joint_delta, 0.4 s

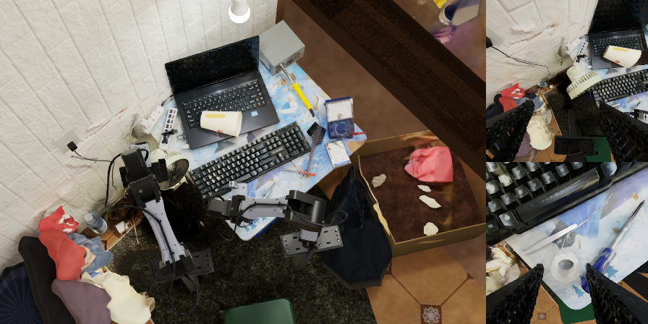R joints 67 93 52 -45 19 76, 159 1 430, 33 -8 -94, -18 -98 2, 62. L joints 13 72 95 -80 6 10, 269 275 710, 53 2 -85, 1 -100 -2, 93. Camera -355 84 2518, 31 -6 -95, -19 -98 0

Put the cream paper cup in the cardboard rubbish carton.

R382510663380470183501 L500500500500500500501
